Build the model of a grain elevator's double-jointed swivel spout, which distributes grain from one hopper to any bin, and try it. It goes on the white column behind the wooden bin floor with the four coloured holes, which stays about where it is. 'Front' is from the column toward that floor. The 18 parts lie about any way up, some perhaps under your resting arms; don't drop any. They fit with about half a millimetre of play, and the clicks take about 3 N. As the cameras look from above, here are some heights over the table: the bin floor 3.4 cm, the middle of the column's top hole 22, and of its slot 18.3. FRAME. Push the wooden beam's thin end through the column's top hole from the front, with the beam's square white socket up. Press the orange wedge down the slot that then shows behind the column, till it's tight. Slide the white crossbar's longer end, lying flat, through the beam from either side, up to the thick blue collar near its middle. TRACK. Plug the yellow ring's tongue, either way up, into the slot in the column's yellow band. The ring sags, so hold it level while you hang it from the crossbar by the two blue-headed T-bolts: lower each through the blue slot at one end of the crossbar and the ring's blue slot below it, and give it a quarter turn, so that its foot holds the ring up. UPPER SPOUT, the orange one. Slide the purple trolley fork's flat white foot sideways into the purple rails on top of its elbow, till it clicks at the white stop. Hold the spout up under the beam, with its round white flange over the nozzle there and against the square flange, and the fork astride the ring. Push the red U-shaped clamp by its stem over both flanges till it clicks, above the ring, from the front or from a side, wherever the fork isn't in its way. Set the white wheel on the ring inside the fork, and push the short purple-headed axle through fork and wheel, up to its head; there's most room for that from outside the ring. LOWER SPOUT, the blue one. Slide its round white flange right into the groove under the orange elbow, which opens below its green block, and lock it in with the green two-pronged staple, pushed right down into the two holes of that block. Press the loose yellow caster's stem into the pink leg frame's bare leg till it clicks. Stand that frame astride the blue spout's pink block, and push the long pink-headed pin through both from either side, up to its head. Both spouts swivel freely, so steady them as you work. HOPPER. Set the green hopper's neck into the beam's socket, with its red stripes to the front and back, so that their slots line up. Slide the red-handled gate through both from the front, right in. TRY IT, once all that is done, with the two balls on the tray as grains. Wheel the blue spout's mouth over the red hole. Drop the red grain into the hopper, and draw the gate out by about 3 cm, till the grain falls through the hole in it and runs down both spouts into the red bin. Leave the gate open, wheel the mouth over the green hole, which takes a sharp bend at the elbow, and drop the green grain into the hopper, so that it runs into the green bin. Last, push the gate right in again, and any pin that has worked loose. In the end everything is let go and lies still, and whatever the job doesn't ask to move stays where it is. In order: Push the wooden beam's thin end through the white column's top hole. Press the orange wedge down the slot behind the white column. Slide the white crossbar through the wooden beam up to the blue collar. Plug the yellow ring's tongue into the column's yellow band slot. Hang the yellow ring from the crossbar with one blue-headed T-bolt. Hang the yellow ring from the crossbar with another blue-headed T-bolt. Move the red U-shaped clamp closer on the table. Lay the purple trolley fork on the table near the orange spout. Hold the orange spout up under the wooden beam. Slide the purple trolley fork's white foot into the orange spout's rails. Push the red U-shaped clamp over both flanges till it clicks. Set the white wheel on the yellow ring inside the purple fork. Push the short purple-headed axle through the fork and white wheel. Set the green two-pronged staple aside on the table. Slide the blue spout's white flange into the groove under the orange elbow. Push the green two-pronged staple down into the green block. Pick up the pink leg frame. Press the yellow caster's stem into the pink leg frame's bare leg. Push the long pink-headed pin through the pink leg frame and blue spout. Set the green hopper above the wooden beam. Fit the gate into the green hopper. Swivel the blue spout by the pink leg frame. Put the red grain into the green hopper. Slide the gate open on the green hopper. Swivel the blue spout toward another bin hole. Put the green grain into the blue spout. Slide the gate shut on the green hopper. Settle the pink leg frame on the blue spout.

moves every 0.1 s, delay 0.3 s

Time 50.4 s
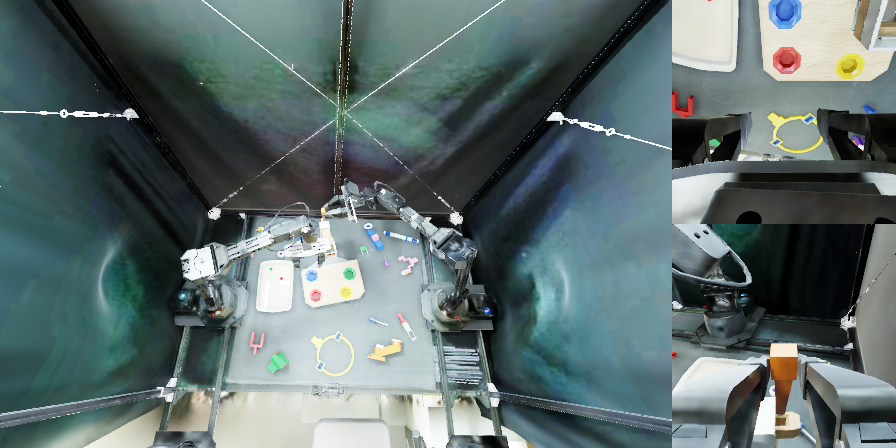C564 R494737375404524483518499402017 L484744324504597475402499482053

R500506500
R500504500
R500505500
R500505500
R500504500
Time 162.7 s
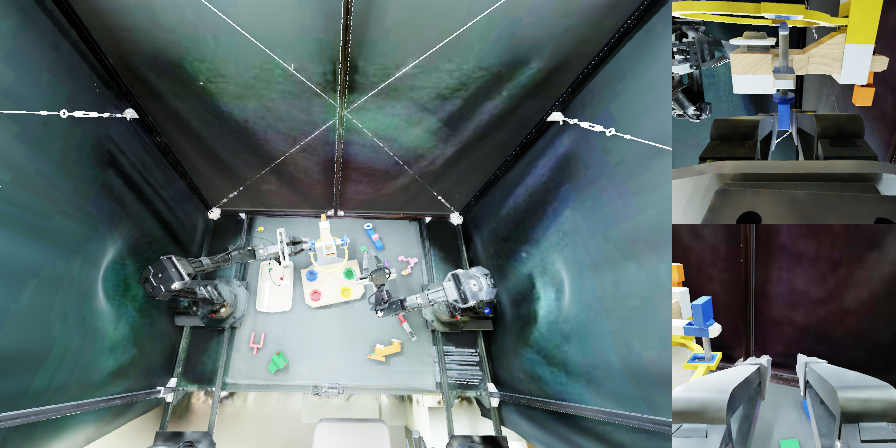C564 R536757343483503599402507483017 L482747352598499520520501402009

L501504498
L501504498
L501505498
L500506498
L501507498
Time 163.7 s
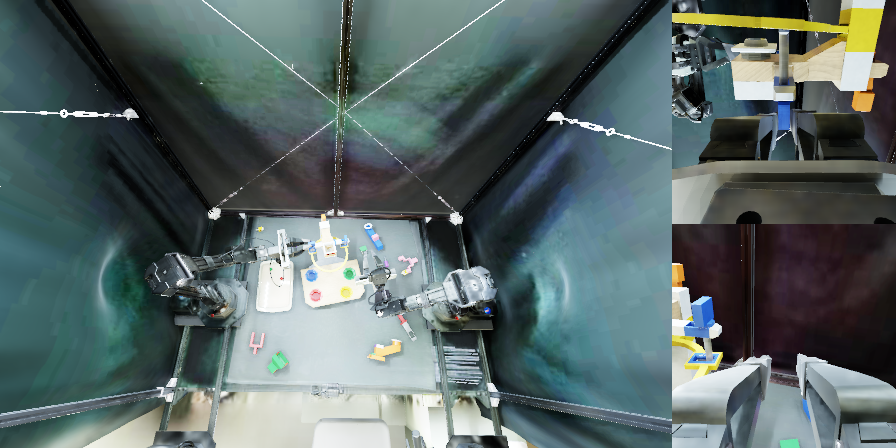C564 R536757343483503599402507483017 L482749352598497520520501402009

L500506498
L500506498
L500506498
L500502499500500501514
L500499499500500500510
L500498499500500500507
L500495498
L500495499
L500495497
L500494497
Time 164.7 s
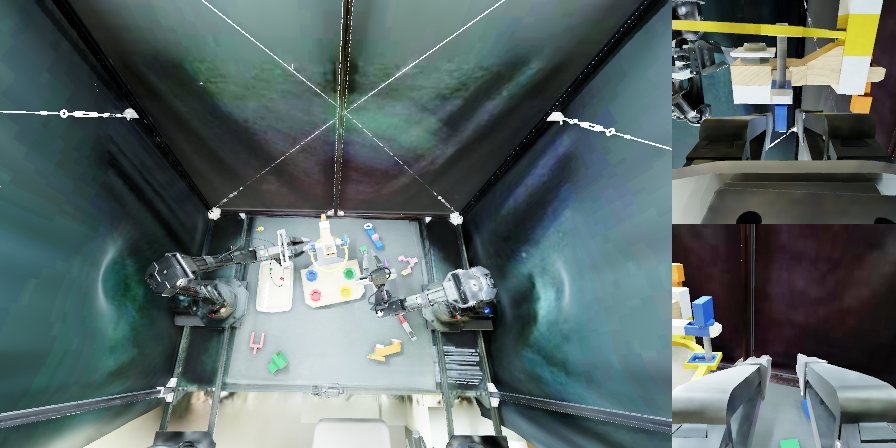C564 R536757343483503599402507483017 L482750352598498521521501402018

L500494497
L500495498
L500495498
L500496499
L500497499
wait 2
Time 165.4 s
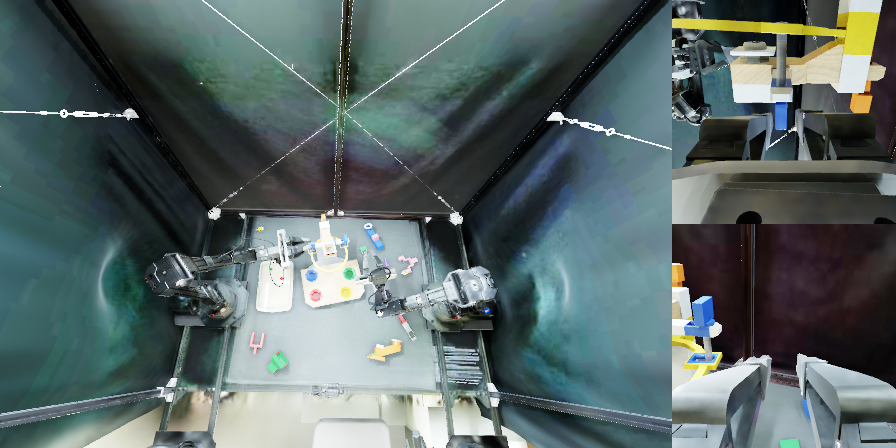C564 R536757343483503599402507483017 L482749352598498521521501402018

hold
R500501498501499498512 L493500498
R500502497501499496512 L486500497
R498503494502498492507 L482495497498499502500
R497504491502497489500 L481490498495498503500
R496506488503496485500 L488485503491495505500
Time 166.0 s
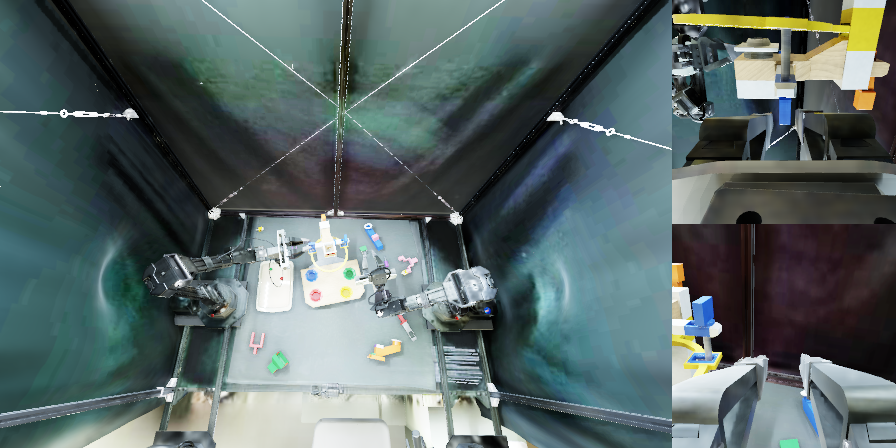C564 R536757343483503599402508483027 L480748350598497520520501402018

R496507486504496483500 L495482508487492506500
R495508485505496481500 L502481517485489505500
R495509483505495479500 L507482521484488503500
R495510483506495478500 L508487523483488502500
R495509483506495479500 L508489524482488501500
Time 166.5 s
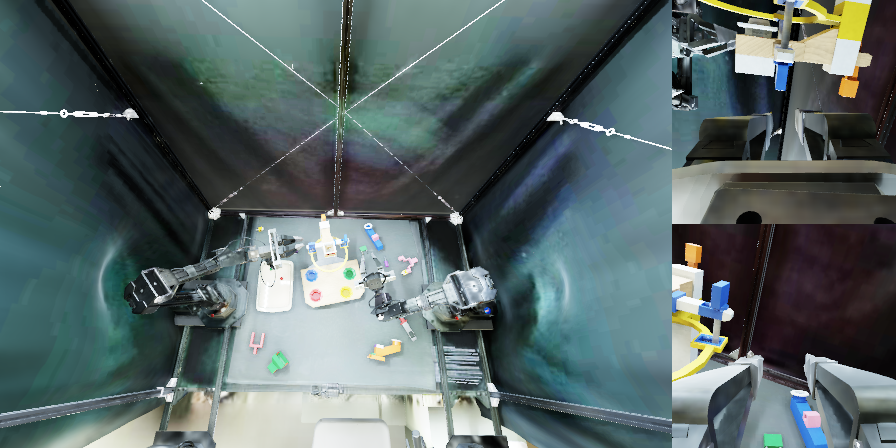C564 R535758340480503598406527480028 L475743352596505526527488404018

R493509483506495479500 L509491523481488500500
R490509483506495479500 L509492522482488500500
R486508485507496480500 L510496521481488500500
R481506485507495481500 L510498520481487500500
R476505485507495482500 L509500518481487500500
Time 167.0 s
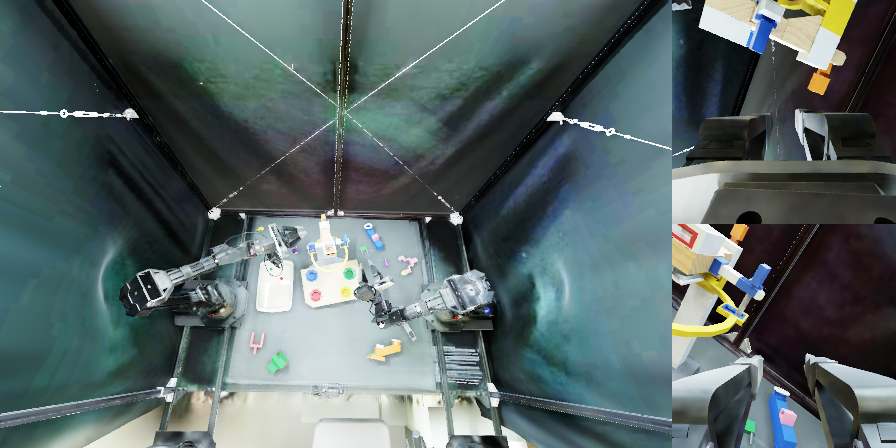C564 R534761333473502596424562478028 L477738361589517542545460420018

R473504485507495482500 L509500516480488499500
R469504485507495482500 L508501514480488499500
R467505486507495482500 L508500512480488498500
R463505488507495482500 L507501510481487498500
R461504489507496483500 L507500508482487498500
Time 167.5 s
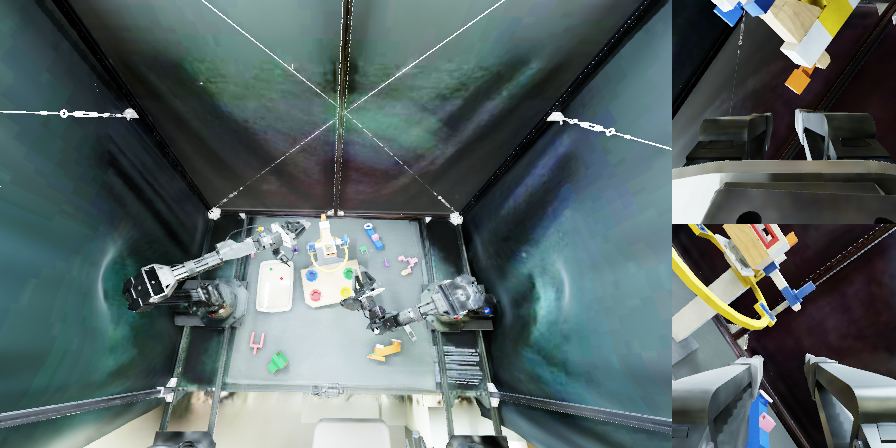C564 R526763329468500595449585483028 L479738369581530551557439445018

R460504491508496483500 L506500506483487499500
R464504494508497485500 L505499506485488500500
R473502497505498490500 L505500503489492500500
R478501497504498492500 L504501501490493499500
R480501498504498493500 L504500501490493498500
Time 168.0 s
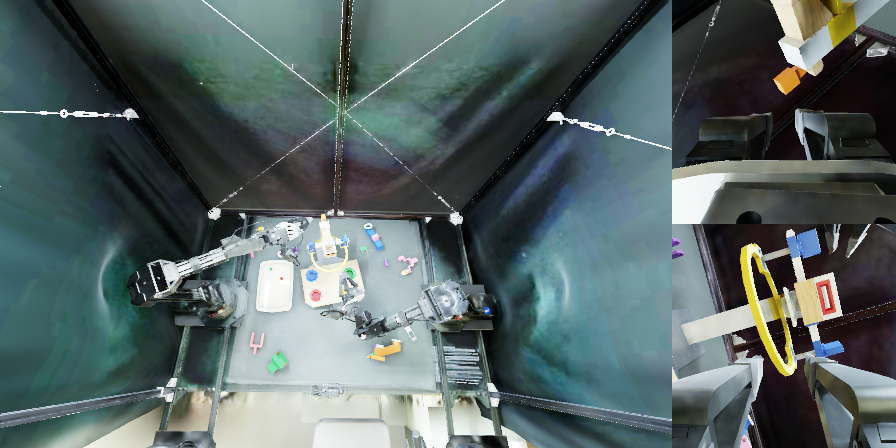C564 R512766324462499593476597491028 L480738371572542555562426474018

R481500498504498494500 L505500501491494499500
R484500499503499495500 L505499500493495499500
R486499499503499496500 L504498500494496499500
R491499499 L504499500497498500500
R492498500501499499500 L504499499496497500500
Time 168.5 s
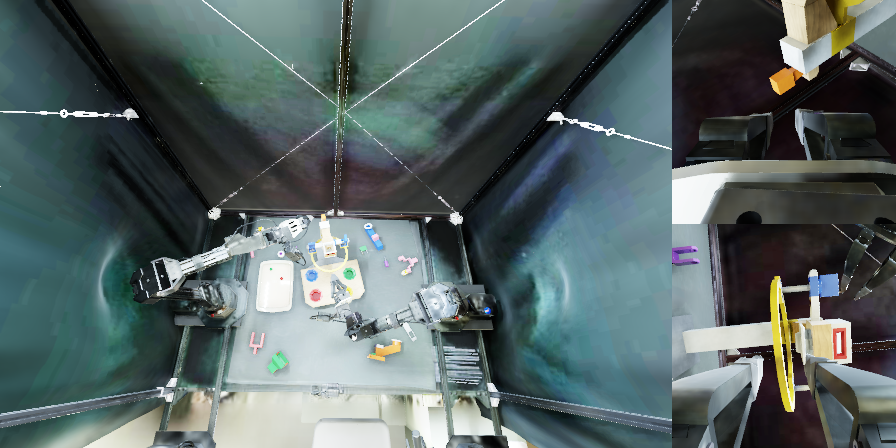C564 R504767323459498591491600498028 L481739371567549556563423492018

R492498499501499499500 L504499499494496499500
R491499500501500498500 L504499498493495499500
R490499500502500498500 L504499498493495499500
R490498499502499498500 L504500498493495499500
R493497499 L504499499495496499500
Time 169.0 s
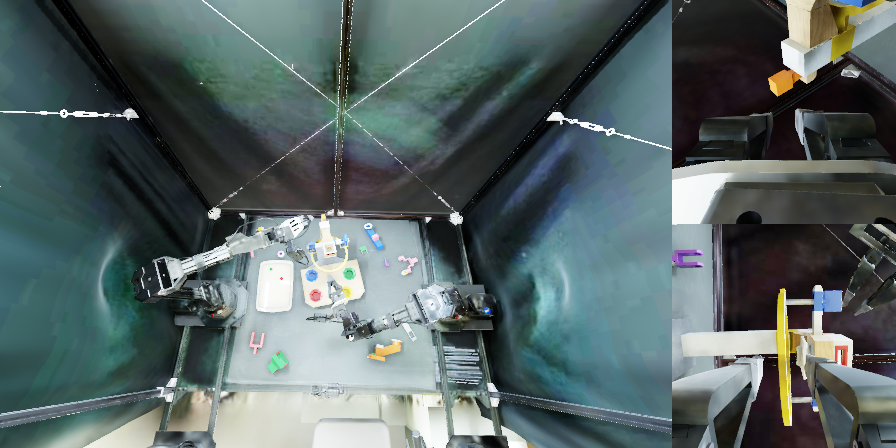C564 R500768323458498591497600501028 L481739371564553556563422502018

R495497500 L504499500497498500500
R496496500 L504498500
R497496501 L504498500
R497497501 L504498500
R498496501 L504498500
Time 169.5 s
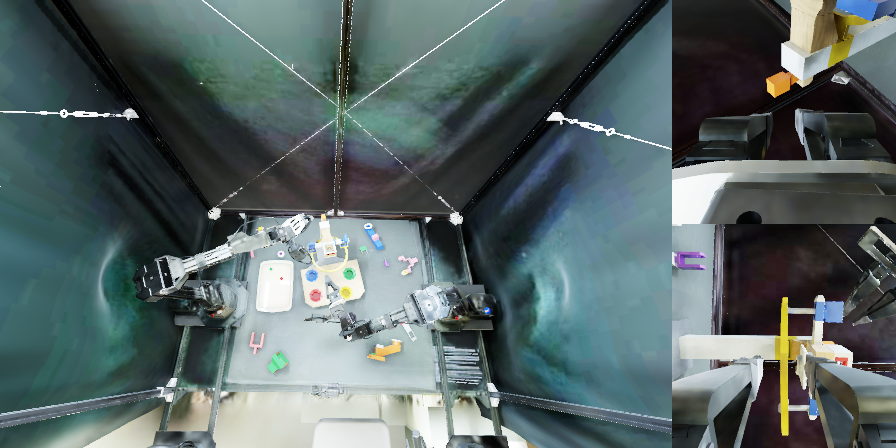C564 R498768323457497590501600503028 L481740370561557555562422512018

R498497500 L502499500
L502499499
hold
hold
hold
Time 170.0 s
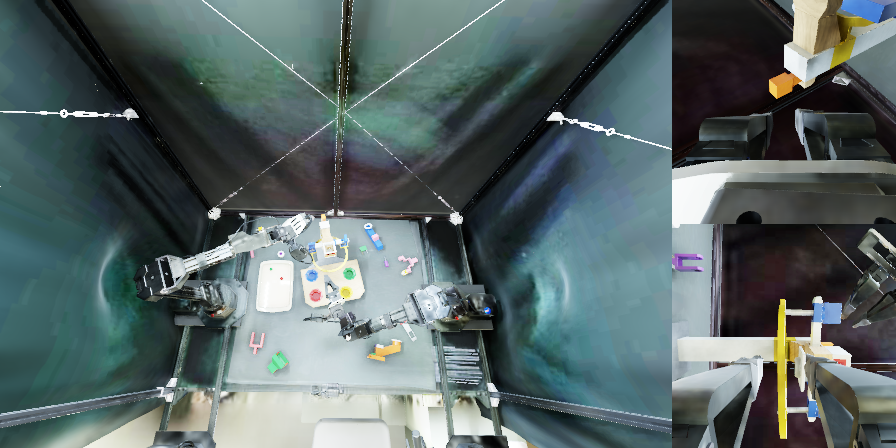C564 R498767323457497590500600503028 L482739370561557555562422512018

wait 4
R501500501 L499501498494495499500
L499501495488490498500
L499502491484486499500
L499502489482485499500
L498502486482485500500
L497502485483485500500
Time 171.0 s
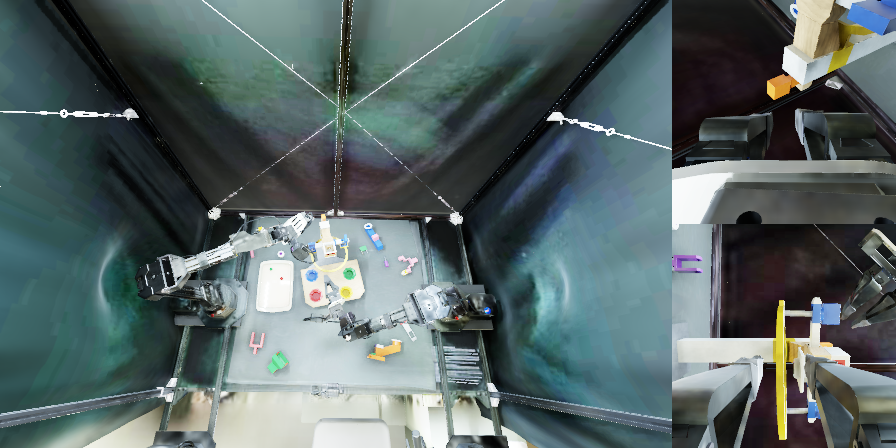C564 R498767323457497590500600503028 L482740369556562554559424527018

L497501483483485500500
L496501481483485501500
L495500481483485501500
L495500480484485501500
L496500481484484502500
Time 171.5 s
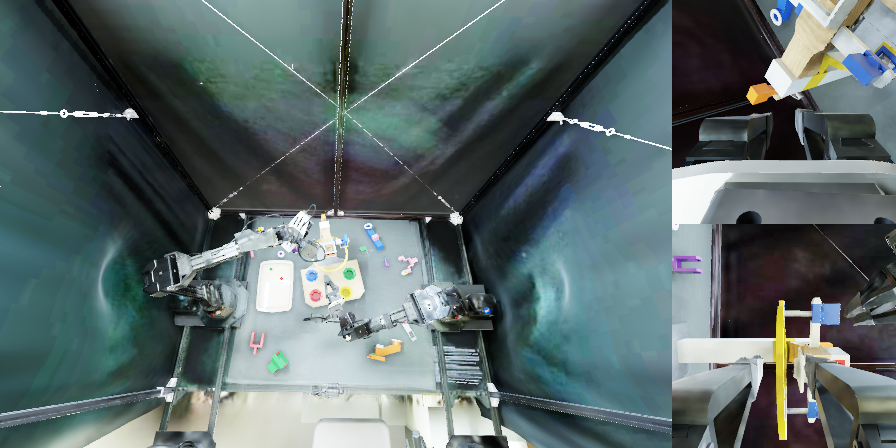C564 R498767323457497590499600503028 L481740363546575548549434556018

L496499482484484503500
L496499485485484503500
L496500486485483503500
L498500487485483504500
L499501489485484505500
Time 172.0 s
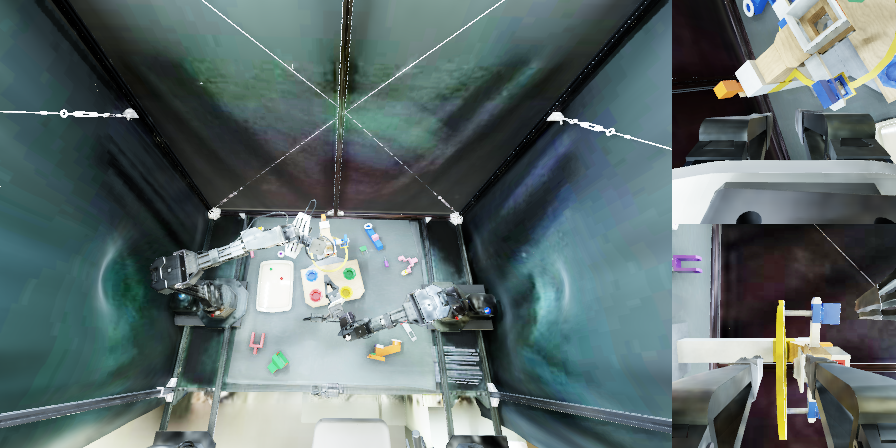C564 R498767323457497590499600503028 L480740354533587538533452581018

L500501492486484505500
L500502496486483505500
L499502500486482505500
L499502502486481506500
L499501501486482506500
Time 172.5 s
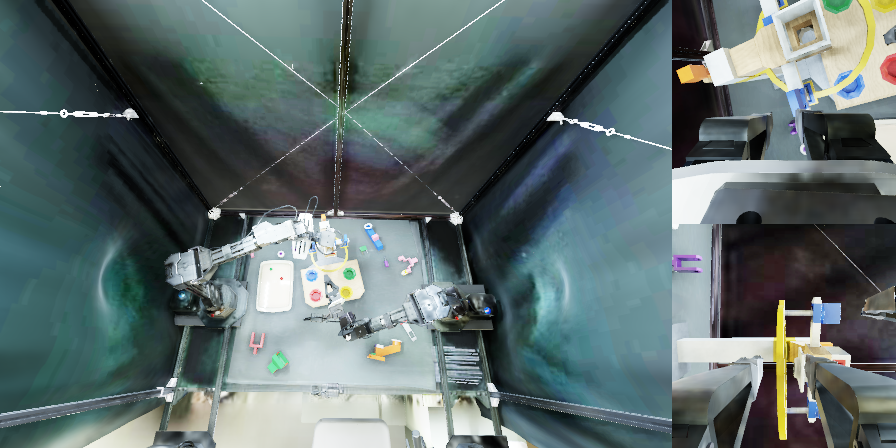C564 R498767323457497590499600503028 L481741349519595523513474596018

L499502501486482506500
L498500501489486505500
L497499501491489505500
L496498501495494503500
L496497501498497501500
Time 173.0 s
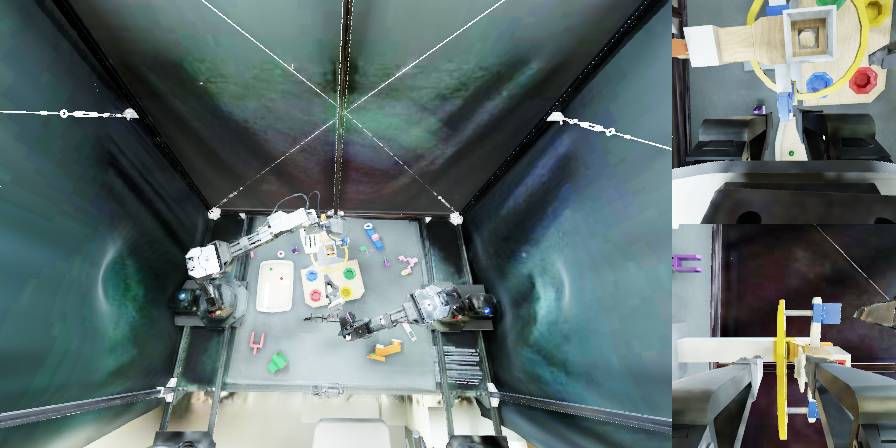C564 R498767323457497590500600503028 L483742348506600506488495599018

L496497502
L497497501
L497496502
L497497502
L496497502
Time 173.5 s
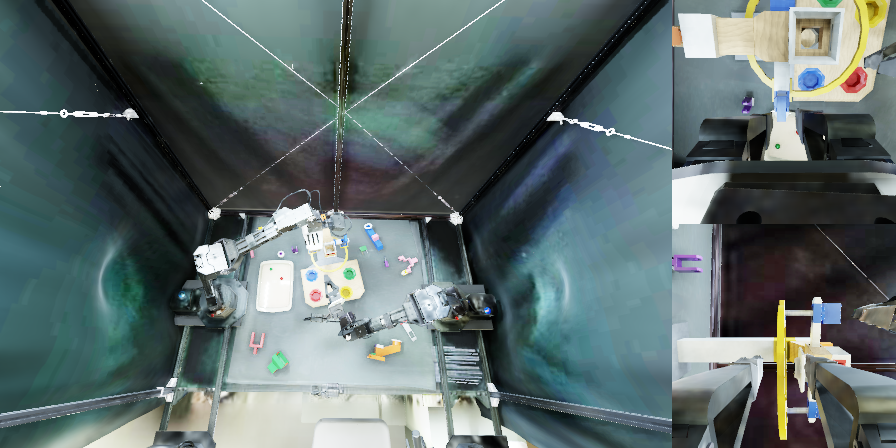C564 R498767323457497590500600503028 L483743348502600501481500598018

L497498502
L498497501
L499497499
L499498498
L499498499
L499498499
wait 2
